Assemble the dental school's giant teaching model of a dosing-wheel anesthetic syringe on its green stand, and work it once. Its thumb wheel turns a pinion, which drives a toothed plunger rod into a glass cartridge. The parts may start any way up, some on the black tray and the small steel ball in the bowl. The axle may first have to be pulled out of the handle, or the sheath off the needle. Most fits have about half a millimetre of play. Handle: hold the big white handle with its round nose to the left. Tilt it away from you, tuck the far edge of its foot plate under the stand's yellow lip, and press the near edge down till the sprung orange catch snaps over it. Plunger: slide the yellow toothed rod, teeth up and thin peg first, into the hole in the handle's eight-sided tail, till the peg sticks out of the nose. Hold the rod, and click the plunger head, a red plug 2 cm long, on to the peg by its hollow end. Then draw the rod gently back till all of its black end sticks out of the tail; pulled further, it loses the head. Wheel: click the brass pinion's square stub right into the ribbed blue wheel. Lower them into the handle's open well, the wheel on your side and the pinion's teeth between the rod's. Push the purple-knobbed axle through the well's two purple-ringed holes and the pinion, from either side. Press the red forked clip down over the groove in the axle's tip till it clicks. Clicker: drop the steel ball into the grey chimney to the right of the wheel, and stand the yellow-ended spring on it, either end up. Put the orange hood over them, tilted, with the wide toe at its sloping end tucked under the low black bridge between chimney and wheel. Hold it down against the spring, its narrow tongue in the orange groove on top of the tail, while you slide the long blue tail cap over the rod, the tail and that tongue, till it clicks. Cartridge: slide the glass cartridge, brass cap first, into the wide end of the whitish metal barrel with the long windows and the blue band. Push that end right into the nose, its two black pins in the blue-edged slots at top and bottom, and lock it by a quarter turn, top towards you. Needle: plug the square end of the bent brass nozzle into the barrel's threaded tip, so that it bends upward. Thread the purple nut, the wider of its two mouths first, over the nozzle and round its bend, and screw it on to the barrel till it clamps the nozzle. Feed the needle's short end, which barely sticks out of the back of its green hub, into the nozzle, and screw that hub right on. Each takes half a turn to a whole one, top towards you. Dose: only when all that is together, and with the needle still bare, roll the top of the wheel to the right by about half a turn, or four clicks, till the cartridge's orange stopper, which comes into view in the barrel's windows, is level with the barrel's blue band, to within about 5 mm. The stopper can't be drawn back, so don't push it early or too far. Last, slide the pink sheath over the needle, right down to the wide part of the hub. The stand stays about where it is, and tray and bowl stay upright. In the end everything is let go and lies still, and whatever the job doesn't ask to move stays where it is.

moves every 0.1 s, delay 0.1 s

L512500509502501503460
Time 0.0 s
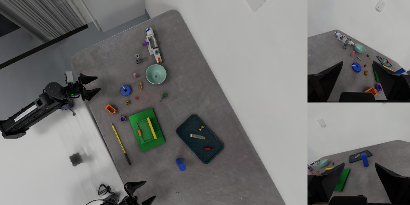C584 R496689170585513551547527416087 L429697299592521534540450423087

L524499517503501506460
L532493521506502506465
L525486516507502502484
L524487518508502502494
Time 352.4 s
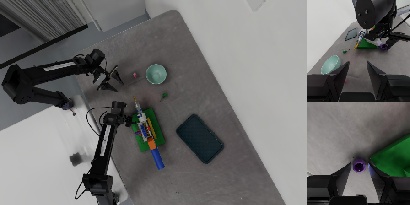C584 R454733251499600501596502474049 L455706293573542446432538437049

R500500502500499499460
R500500502501499500464
R500499502501499500468
R500499502501499500468
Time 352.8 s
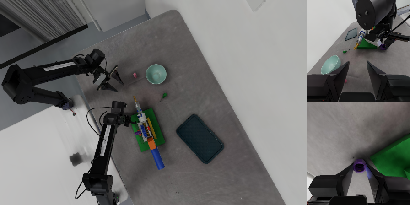C584 R454733250498600501596502474033 L455706293573542446432538437049

R500499502501499500468
R500499502
R500499502
hold
R500499502
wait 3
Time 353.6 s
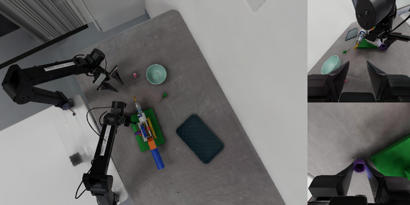C584 R454733251498600501597502474033 L455706293573542446432538437049

hold
R495485502503502500490 L497495489500507501500
R490471503506504501490 L494490479499513502500
R490471501505504501490 L493491478498513502500
R493476499508507503490 L491491474497514503500
R497479497512510504490 L490488470496517502500
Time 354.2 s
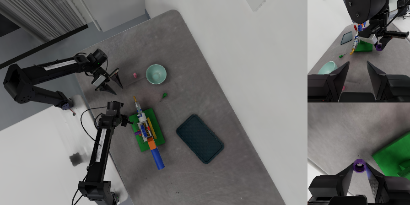C584 R451725252498600509596505472033 L454703287565543437424537447049

R499474501516513505490 L489485465495520501500
R500471505518513506490 L488486464494520501500
R500474504518513507490 L489488469494520500500
R500474503517513508490 L491490474494520500500
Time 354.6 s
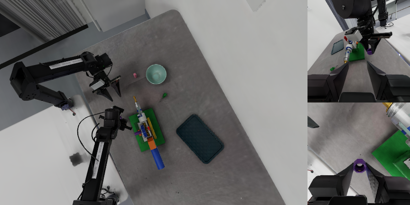C584 R450716252495596528591516461033 L451698276547539421413534464049

R500473504517513508490 L494496470495517500500
R501472504517512509490 L497499463496514499500
R501472504518512509490 L500500475497508500500
R501471504518511510490 L500501491498503501500
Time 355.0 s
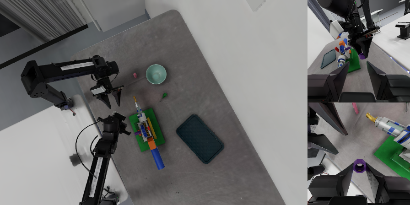C584 R450707252492587549582534453033 L450696265530534411408535482049

R500470505518511510490 L499501499
R501470505518510511490 L498500499
R501470504519509511490 L498500499
R502469504519509511490 L498500499
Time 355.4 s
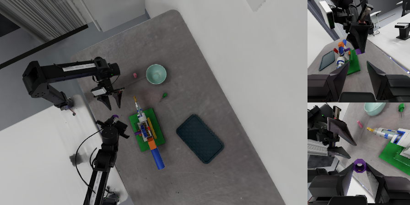C584 R450697253489573568570554453033 L451697264529534410408534483049

R502468507519508512490 L498500499
R503467509519507512490 L498500499
R504485512519506512490 L498500499
R504501513519505512490
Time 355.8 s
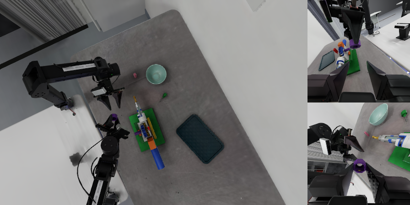C584 R451688255488553584557573462033 L450697264529533410407534483049

R503513510518504511490
R502511508517503510490
R502507506516502508490
R501499504510501505490
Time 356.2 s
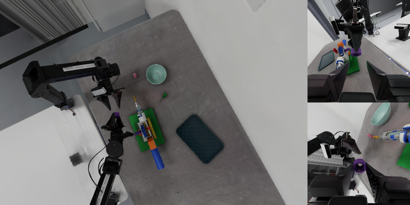C584 R451695258486535593545586474033 L450697264529533410407533482049

R501499503508501504490
R501502502508501504490
R501506501507500504490
R501503501507500503490
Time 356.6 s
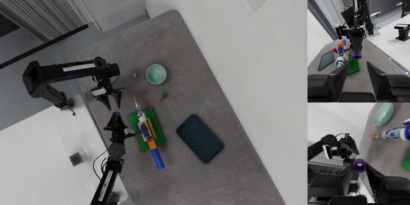C584 R452697258486526596540590482033 L450697264529533410407533482049

R500502501507500503490
R500504501506500503490
R501504501506500503490
R501500500504500502490
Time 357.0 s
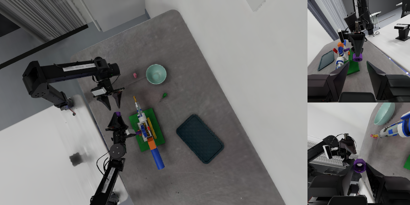C584 R452700259485518597536592488033 L450697264529533410407533482049

R500498499
R500497500
hold
hold
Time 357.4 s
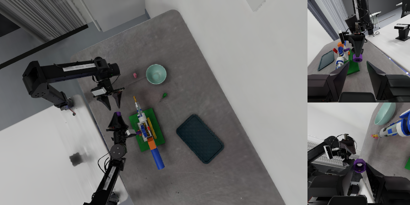C584 R452700259485516598535593490033 L450697264529533410407533482049

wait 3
L502503493
L505505488
L506503488
L506502491499498499500
L505502492
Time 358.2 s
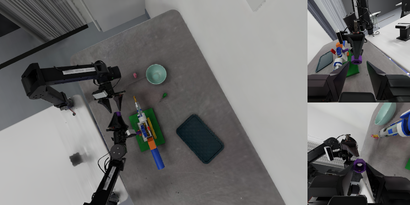C584 R452700259485516598535593490033 L451699260528533410407533483049

L506502493
L506501493
L505501493
L504499495
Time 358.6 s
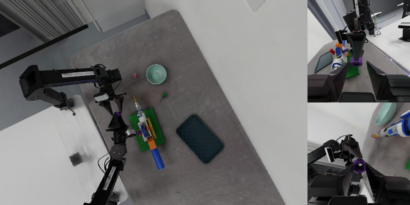C584 R452699259485516598535593491033 L452700257529533410407532481049

L504499496
L503500496
L503499497
L502498499
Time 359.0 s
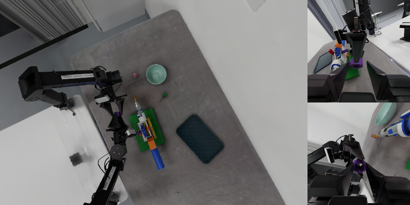C584 R452699259485516598535593491033 L453701255529533410407532481049

L502498500500500499460
L502498500500500499460
L501498499500500499466
R502500500 L501498499500500499469
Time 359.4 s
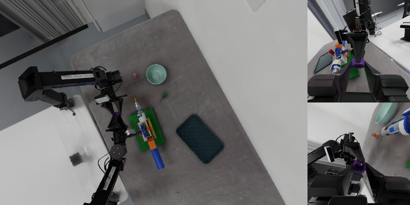C584 R451700259483516597535593491033 L453701255530533410407532481033

R502500500 L501498500500500499469
R503500500 L501499500500500499469
R502500500
L501498499
L501498499
R502500500 L501498500
R502500500 L501498500
R503500500 L501498500
R502500500 L501498500
L501498500
L501498500
L501498500
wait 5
R501500500500500500514
R500500500500500500513
R500500500500500500511
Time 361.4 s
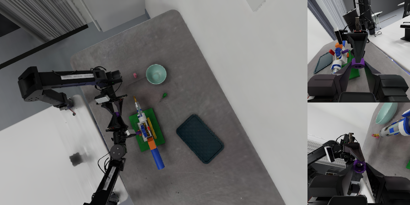C584 R452699259485515598535593491038 L453700255530532410407533481033

R495500499
R494500499500497501500
R494501499500496501500
R494501499500496500500
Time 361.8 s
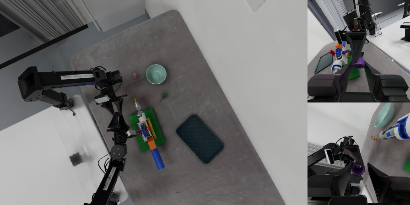C584 R453699259487515598535593490044 L453700255530532410408533481033

R493502499499496500500
R493502499499496500500
R493502499499496500500
R492502499499496500500
R492502499499496500500
R492503499499496500500
R492503499499496500500
R492503499499496500500
R492502500499496500500
R493502500499496500500
R494502500499497500500
R495501500500497500500
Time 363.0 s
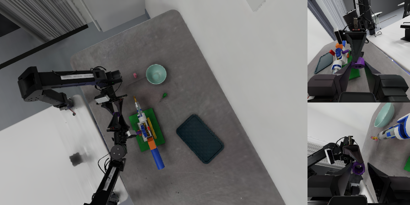C584 R453699259487515598535593490044 L453700255530532410407533481033

R495501500500497500500
R495501500500497500500
R495502500500497500500
R495502500499497500500
R496501500
R496501500
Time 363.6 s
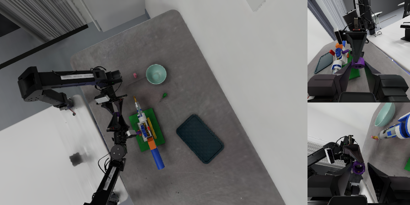C584 R453699259486515598535593491044 L453700255530532410407533481033

R497500500
R497499500
R498499500
R498499500
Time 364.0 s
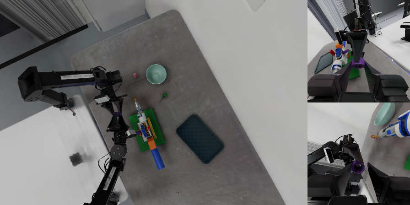C584 R452700259486516598535593490044 L453700255530532410407533481033

R498499500
R500497488 L498502512
R502496476 L496505524
R505499483495503498506 L499505531504497507490
R506502496489508496506 L504504530507496512490
R507504503485511494500 L508502530509494515490
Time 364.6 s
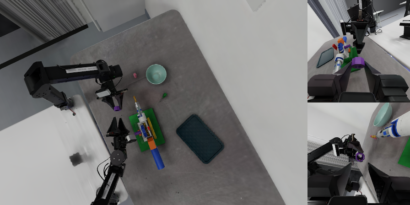C584 R453698253487519597536592487048 L454701264531536412407530479033

R509505504483512493500 L508505530508491518490
R510507503483512493500 L508505530508490519490
R509507502483512493500 L510505531508490519490
R509506502483512493500 L512506531509491519490
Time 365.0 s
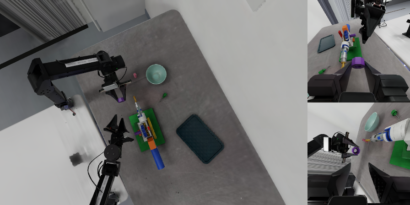C584 R455699255503537593541584465050 L459702276531553421405514472033

R509505502484513493500 L513508531509491519490
R509505501485512494500 L514510526509494518490
R508507500486510495500 L513510521507497516490
R508506500488509496500 L511509514506499513490
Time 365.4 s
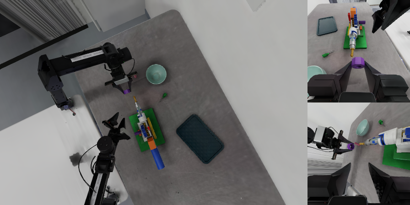C584 R457699256518552583541573445050 L465705288525568431406499465033

R505504499493506498500 L505506507503500508490
R503503499497503499500 L503506498501500505490
R502502499 L503506492501500504490
R502501500 L505506490501501503490
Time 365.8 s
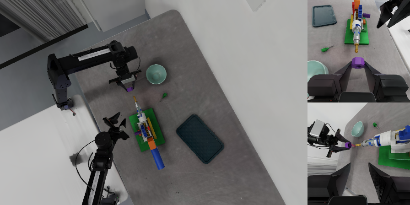C584 R458700256524558578540567438050 L468707290519574435407492464033

R502501500 L505506492
R502501500 L504506495500500502490
R502501500 L504505495
L504505494501501502490
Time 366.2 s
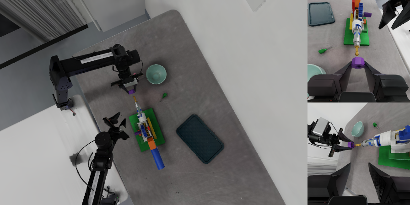C584 R459700256524558578540567438050 L470709287516575436407490465033

L504505494
L502504496
L501502499
L500502500
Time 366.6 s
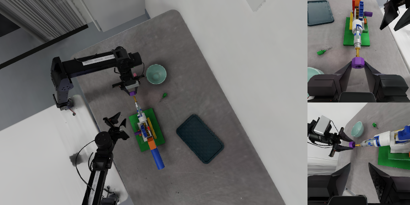C584 R459700256525558577540566437050 L471709286515576437407490465033

L500502500
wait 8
L501501497
L502503495
L503504493500501499490
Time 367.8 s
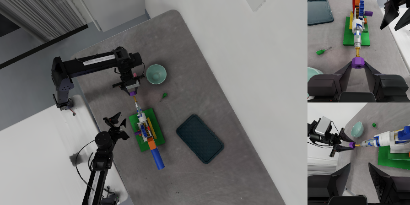C584 R459700256525558577540567437050 L471710285515576436407489465033

L503503493
L503503492
L503502492
L503501493
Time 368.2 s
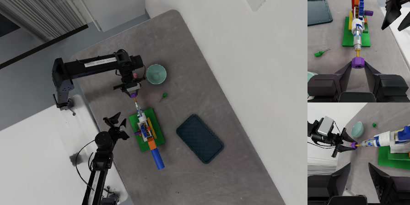C584 R459700256525558577540567437050 L472712283514576436406489466033

L503501493
L503501493
L503500492497499498490
L503499492495499497490
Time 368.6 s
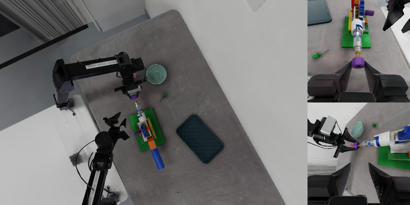C584 R459700256525558577540567437050 L473713281514576436406489466033

L504498491491499495490
L504498490488499494490
L500500500500500500490
L500500500500500500490
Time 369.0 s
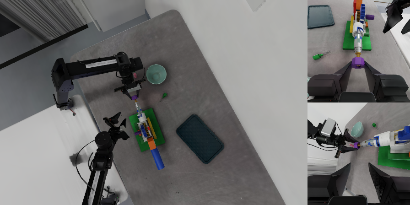C584 R459700256525558577540567437050 L473713280518571432407489464033

hold
hold
hold
hold
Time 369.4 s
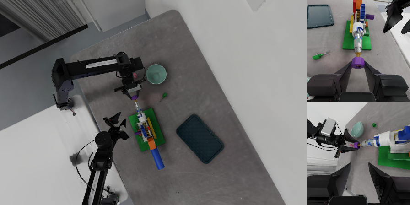C584 R459700256525558577540567437050 L473713280518571432407489465033

hold
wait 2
L500499500502501501490
L500497501504502501490
L499496502506502502490
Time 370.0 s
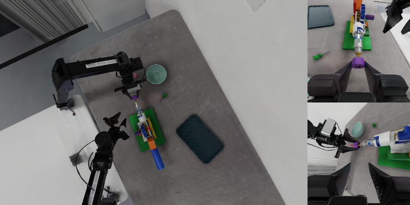C584 R459700256525558577540567437050 L473713280518571432407489465033

L499495502506502502490
L499497502504501501490
L499498502
L499498502
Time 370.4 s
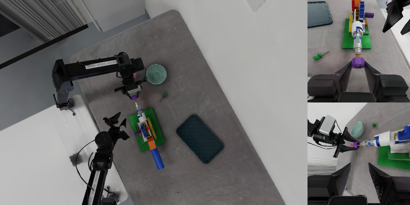C584 R459700256525558577540567437050 L473712280515575435406490466033

L499498502
L499498502
L499498502
L499499501
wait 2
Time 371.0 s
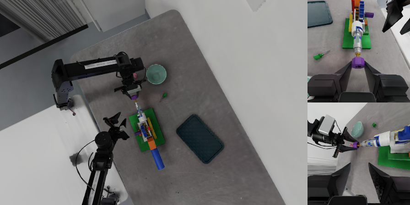C584 R459700256525558577540567437050 L473712281515575436406490466033

hold
L501498501
L501497502501501500490
L502498500
L502501497
L502503494498500500490
L503504493495500498490
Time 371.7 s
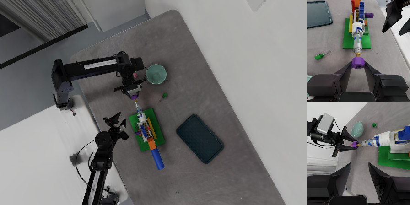C584 R459700256525558577540567437050 L473711281515576437406490467033

L503502494493499497490
L503500494493499497490
L504499495493499497490
L504499495493499497490
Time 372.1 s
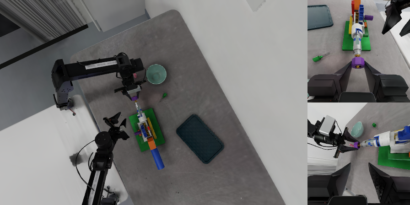C584 R459700256525558577540567437050 L474712279517572433406490466033

L503499496492499496490
L503500495492500496490
L503500495492500496490
L503500495492499496490
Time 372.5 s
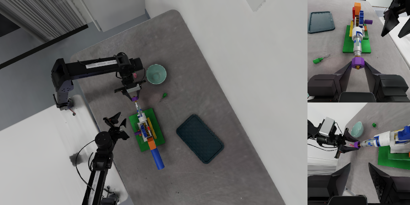C584 R459700256525558577540567437050 L474712278520566428407491466033

L503500495492499496490
L504499496493499496490
L504499496493500496490
L503500496493500496490
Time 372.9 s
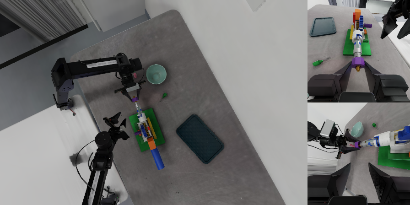C584 R459700256525558577540567437050 L475712277523560423407492465033

L503500494490499496490
L504500493488499495490
L504500493491499496490
L504499493495500497490
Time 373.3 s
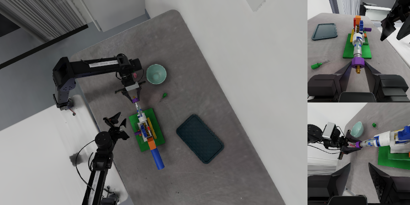C584 R459700256525558577540567437050 L475712275527551418407492465033

L503498496
L502498497
L502498497
L502498497
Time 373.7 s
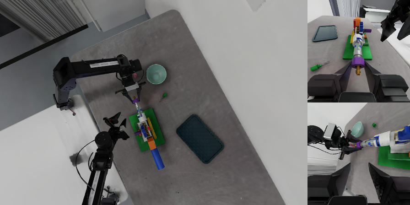C584 R459700256525558577540567437050 L476712274527549417407493465033

L502498497
L502498498
L502498498
L502498498
L501498498
L502498498
L501498498
L501498498
L501498498
L501498498
L501498498
L501498498
L501498498
L501498498
L501499498
L501499498
hold
L499502502
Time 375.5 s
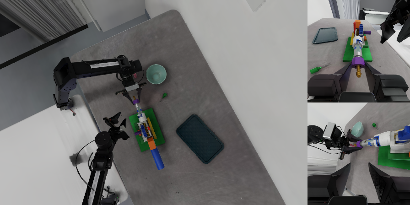C584 R459700256525558577540567437050 L476711273528547416406493466033

L499502502
L499502502
L499502502
L500502501506500494490
L501502500510500488490
L503500501512500483490
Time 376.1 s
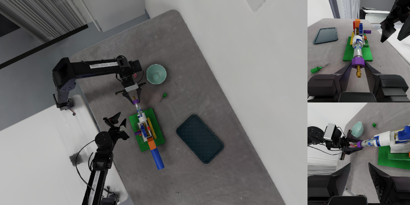C584 R459700256525558577540567437050 L476712273530548417406498465033

L504500501511500481490
L504501501509500480490
L504500501509500480490
L503498500509500480490
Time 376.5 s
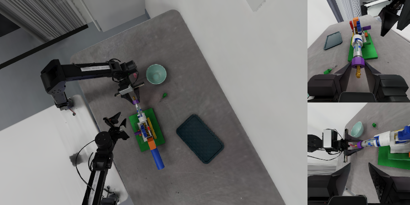C584 R459700256525558577540567437050 L477712273542549423409524466033

L503498500509500480490
L503498501509500480490
L503498501508501480490
L503497500508501480490
